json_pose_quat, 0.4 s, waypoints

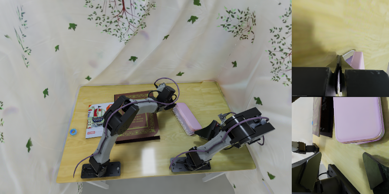R 140 -303 70, 61 72 -34, 12 -50 -86, 86. L 360 -198 33, 58 -45 -68, 4 -81 58, 0. Camera -169 -17 908, 56 -1 -83, -6 -100 -3
{"right": {"position": [0.140, -0.303, 0.070], "rotation": [0.487, -0.809, 0.114, -0.308], "gripper": 0.086}, "left": {"position": [0.360, -0.198, 0.033], "rotation": [0.284, 0.909, 0.109, 0.285], "gripper": 0.000}}

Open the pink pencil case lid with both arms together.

{"right": {"rotation": [0.487, -0.809, 0.116, -0.307], "gripper": 0.087}, "left": {"position": [0.360, -0.202, 0.035], "rotation": [0.280, 0.910, 0.108, 0.286]}}
